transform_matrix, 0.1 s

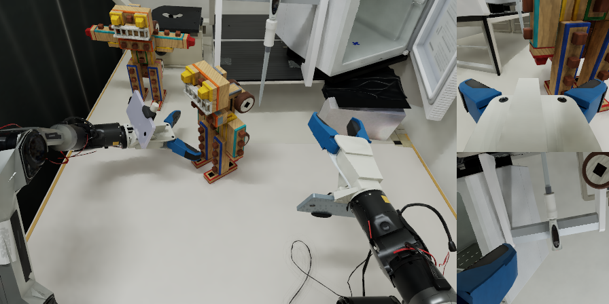R 331 -264 270, 99 6 -10, -4 98 19, 75. L 497 35 66, 37 -90 -20, -93 -38 -2, 0. Camera -136 -16 705, 66 -5 -75, -3 -100 5
right matrix: -0.111 -0.044 0.993 0.331 0.183 0.981 0.064 -0.264 -0.977 0.189 -0.101 0.270; gripper: 0.075
left matrix: 0.058 -0.926 0.374 0.497 -0.196 -0.378 -0.905 0.035 0.979 -0.021 -0.203 0.066; gripper: 0.000

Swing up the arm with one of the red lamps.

right gripper: 0.076
left matrix: 0.076 -0.920 0.384 0.510 -0.186 -0.392 -0.901 0.013 0.980 -0.003 -0.200 0.058
